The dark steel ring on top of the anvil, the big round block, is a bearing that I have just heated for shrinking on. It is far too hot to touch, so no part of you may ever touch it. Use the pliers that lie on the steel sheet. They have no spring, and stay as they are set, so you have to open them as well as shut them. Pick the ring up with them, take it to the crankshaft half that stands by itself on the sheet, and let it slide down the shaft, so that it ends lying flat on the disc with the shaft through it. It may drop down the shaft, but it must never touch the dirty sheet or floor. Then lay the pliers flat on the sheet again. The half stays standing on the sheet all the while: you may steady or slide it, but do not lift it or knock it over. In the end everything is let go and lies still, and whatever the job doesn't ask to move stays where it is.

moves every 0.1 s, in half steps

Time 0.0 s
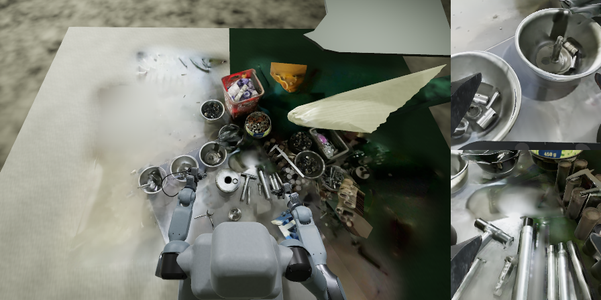C566 R585834341475556579595500531102e612769193 L453841367512559580599498486101e431793217

L500500494502508504500
L500498490504516510500
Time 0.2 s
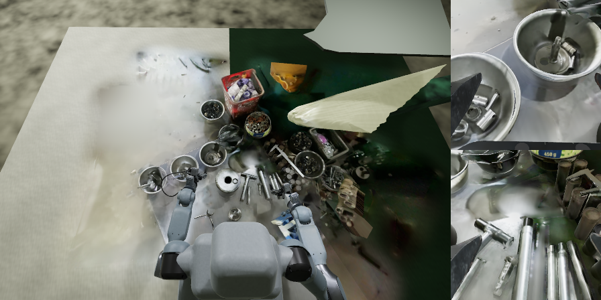C566 R585834341475556579595500531102e612769193 L453840367514559580599500483101e428792217

L499500474509536522500
L504498462513552527500e375442488
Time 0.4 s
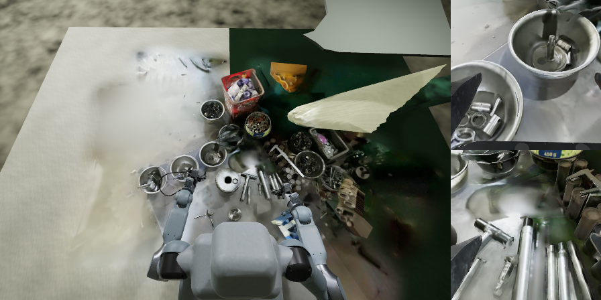C566 R585834341475556579595500531102e612769193 L454839365521556580595508469101e419788216

L500506446514558533500e369426490
L503510440514560535500
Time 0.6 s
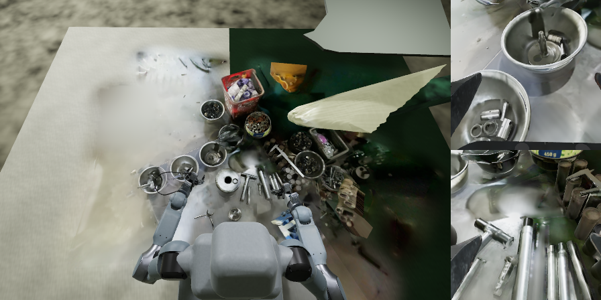C566 R585834341475556579595500531102e612769193 L454839360531555578584522451101e406781215

L509514434514560535500
L505516434514560535500
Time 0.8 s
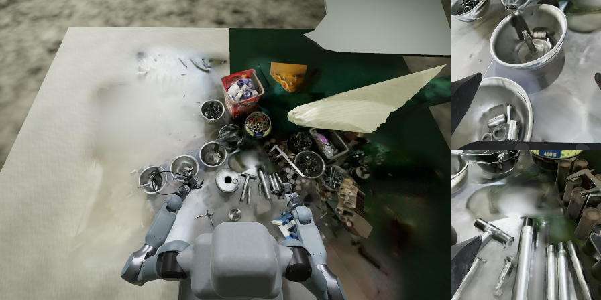C566 R585834341475556579595500531102e612769193 L455839354541555573568535436101e397773215

L509520428514560533500
L507522426514560535500
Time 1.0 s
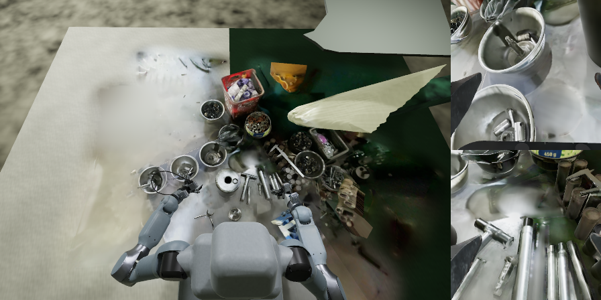C566 R585834341475556579595500531102e612769193 L456841347549556567548546425101e390766216

L508526420512560536500
L510526419514558535500
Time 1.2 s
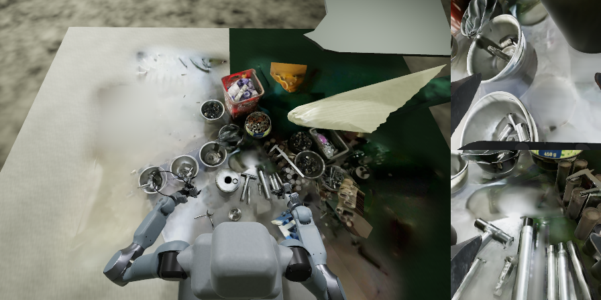C566 R585834341475556579595500531102e612769193 L457843339555560558524555420101e385760218

L510528419514558535500
L516528415514560535500
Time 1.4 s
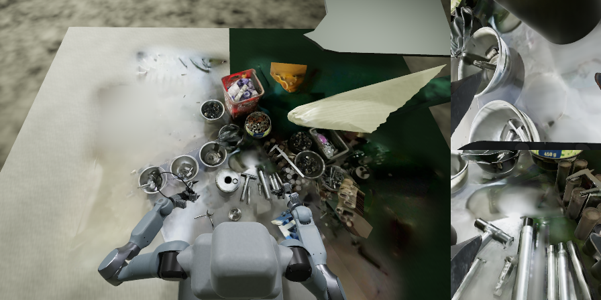C566 R585834341475556579595500531102e612769193 L458846330558565550500561421101e381756219

L516528417516560535500
L518528417516558533500
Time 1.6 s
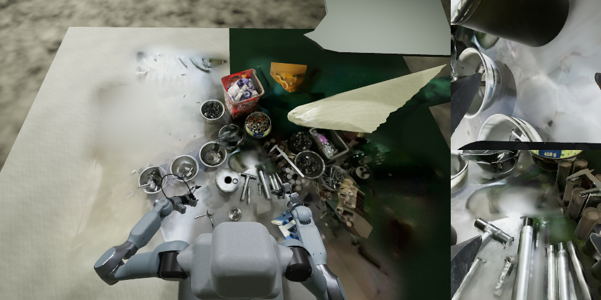C566 R585834341475556579595500531102e612769193 L459849322559570541475564427101e379752221

L520530417516558535500
L520532419516558535500
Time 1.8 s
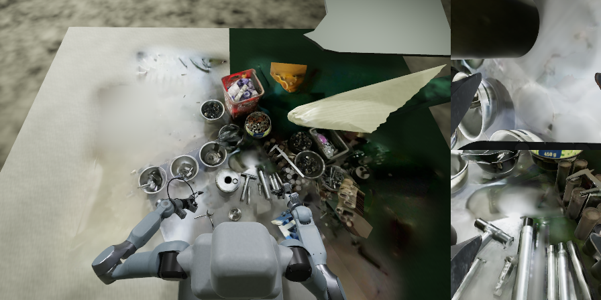C566 R585834341475556579595500531102e612769193 L461853314557575533452563439101e377750222

L522534421516560535500
L520538421516558535500
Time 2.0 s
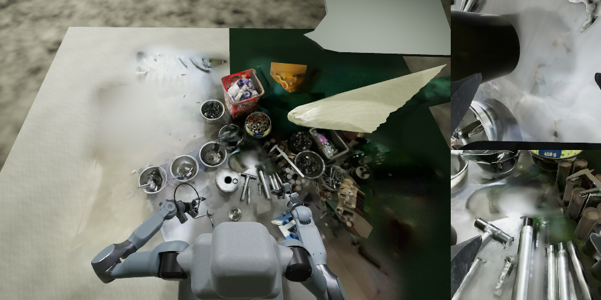C566 R585834341475556579595500531102e612769193 L462857306552581526432558455101e377749223

L521540427516558535500
L521542427516558535500
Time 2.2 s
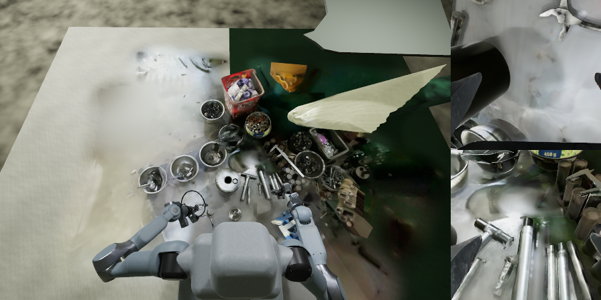C566 R585834341475556579595500531102e612769193 L463862299545587521417550474101e377750224

L523544439516556535500
L523548441516556535500
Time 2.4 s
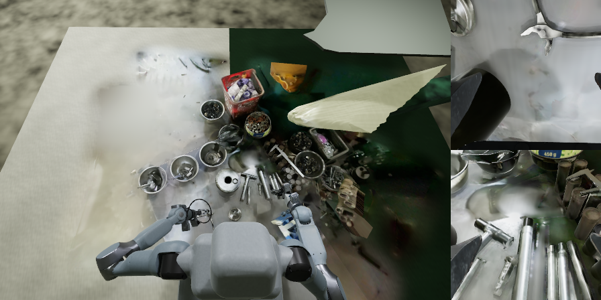C566 R585834341475556579595500531102e612769193 L464867293537591518408538495101e379753225

L520550455518556535500
L516554461518556535500
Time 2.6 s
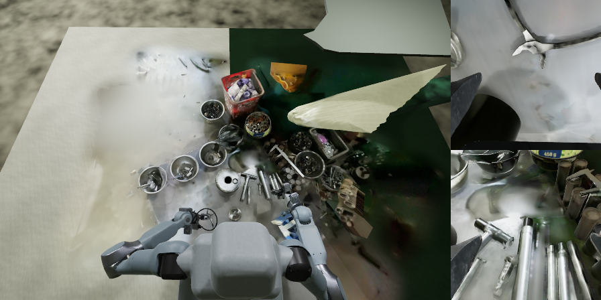C566 R585834341475556579595500531102e612769193 L465872289528594518405525516101e381757227

L511556479518554535500
L506558492518550535500e528540547
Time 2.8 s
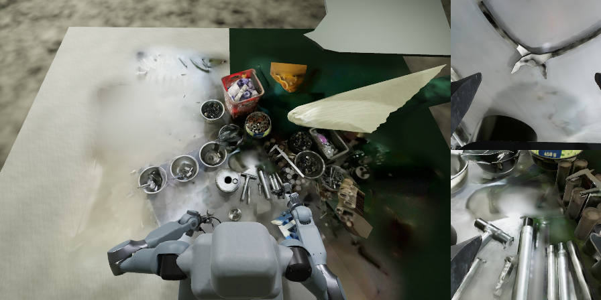C566 R585834341475556579595500531102e612769193 L466878287519596520407511535101e384761229

L500544502513536525500e518524549
L500532504509526518500
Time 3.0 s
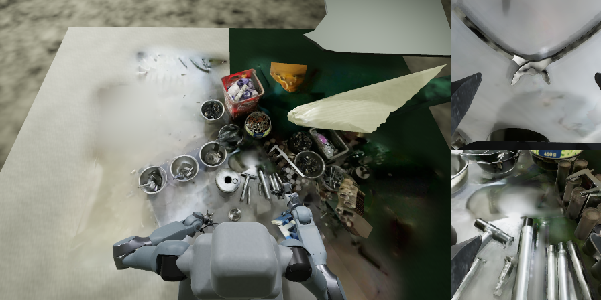C566 R585834341475556579595500531102e612769193 L466882287514596522411502546101e386764234

L494516506504512510500
L500506500
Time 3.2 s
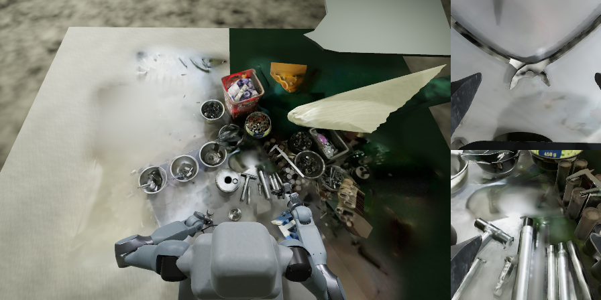C566 R585834341475556579595500531102e612769193 L466883288512597523413499549101e387765235

hold
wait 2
L506508502500498500500
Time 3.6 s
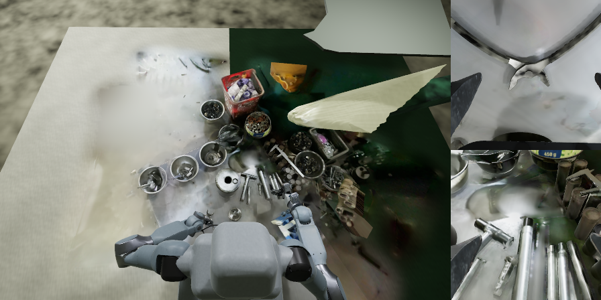C566 R585834341475556579595500531102e612769193 L466883288512597523413499549101e387765235

L512514503
L516530503500496500500
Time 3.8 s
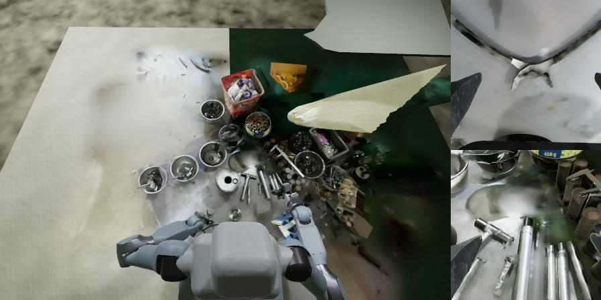C566 R585834341475556579595500531102e612769193 L468885288512597523412499548101e388767235

L512542503e519520523
L506546500e515514529
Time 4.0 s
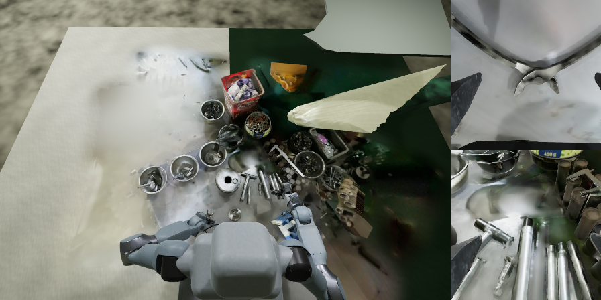C566 R585834341475556579595500531102e612769193 L469889288512597523412499547101e390769237

L498542500500498500500
L498530498
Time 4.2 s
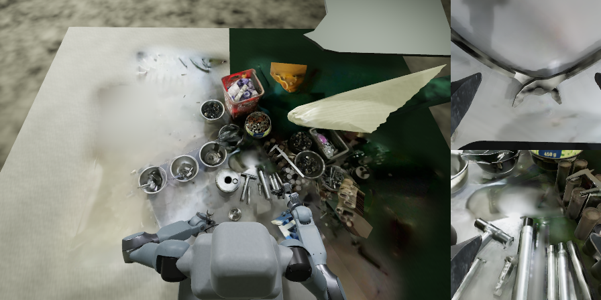C566 R585834341475556579595500531102e612769193 L469893288512597523411500546101e391770239

L496520498
L498508496500502500495
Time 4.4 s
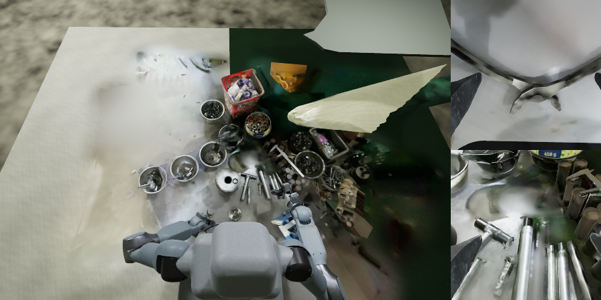C566 R585834341475556579595500531102e612769193 L469895288512597523411500546101e392770239

L498500494500502500495e495492514
L496496490500500500489e491488514
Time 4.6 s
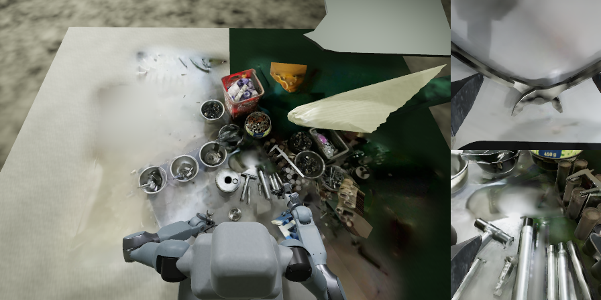C566 R585834341475556579595500531102e612769193 L468895287512597523411500547097e391770240

L491494488500500502492
L493494484500500500485
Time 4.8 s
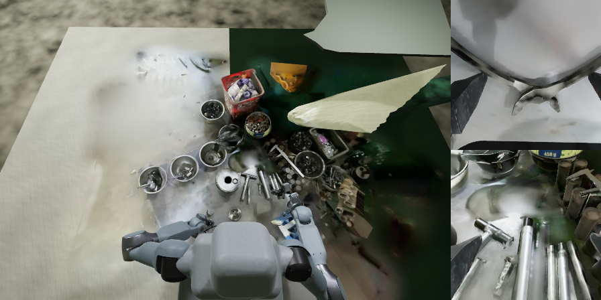C566 R585834341475556579595500531102e612769193 L468894287511597524411499546091e390769240

L491494482500500500488
L493498484500500500492
